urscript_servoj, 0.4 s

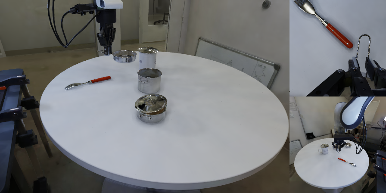R joints 25 21 -9 -130 4 150 53, 514 148 117, -2 0 -100, 64 77 -1, 20. Camera 314 -594 361, 39 77 -51, 90 -43 3
servoj([0.4314, 0.3708, -0.1490, -2.2645, 0.0720, 2.6197, 0.9224])
rq_move(198)

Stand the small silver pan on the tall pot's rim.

servoj([0.3248, 0.3376, -0.1664, -2.2678, 0.0650, 2.6050, 0.7286])
rq_move(255)
